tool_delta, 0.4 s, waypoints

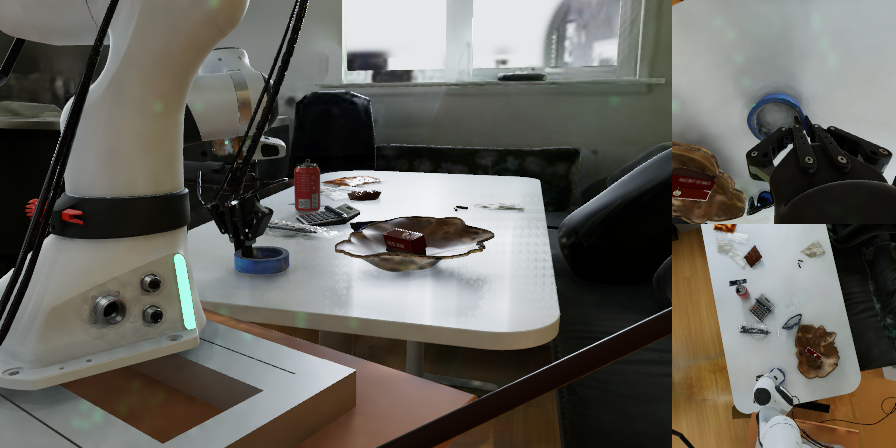R -164 276 1047, 5 99 9, -84 -1 55, 13. Camera 301, 0 21 98, 100 0 0

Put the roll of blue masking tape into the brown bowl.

R475463419493512501487
